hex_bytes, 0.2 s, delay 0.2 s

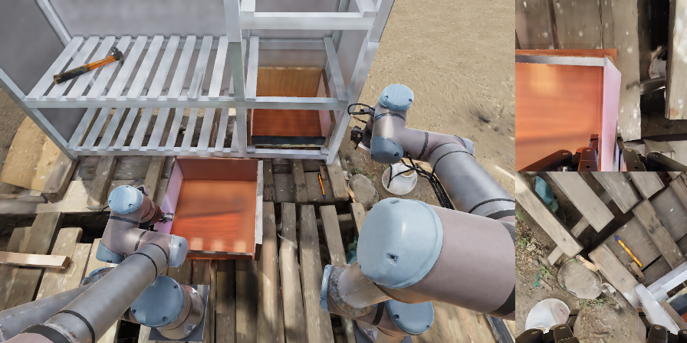R 367 750 605, 9 97 23, -78 -7 63, 60. L -379 891 410, -6 97 25, -100 -7 3, 20. Camera 1076, -2 82 57, 100 3 0

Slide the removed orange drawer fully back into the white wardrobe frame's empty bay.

91BA987FD7646FB6FF508800800800800800800FFF
